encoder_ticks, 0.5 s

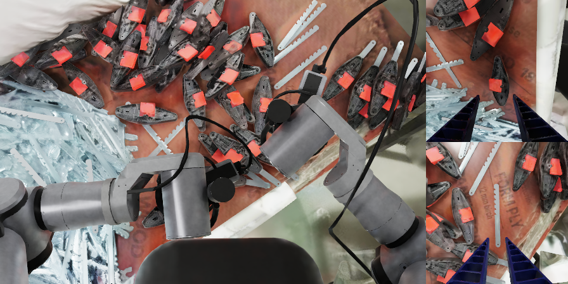R joints -31 -29 32 -105 -19 96 -25, 392 -187 88, 35 -13 -93, -36 -93 0, 28. L joints -49 26 -64 -113 41 104 69, 247 50 93, 9 4 -100, -90 -42 -10, 53. Camera 138 -14 1155, 21 -1 -98, -2 -100 0
1696,1714,2410,848,1831,3140,1761,28,1486,2346,1322,763,2514,3230,2838,53

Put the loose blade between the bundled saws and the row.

done
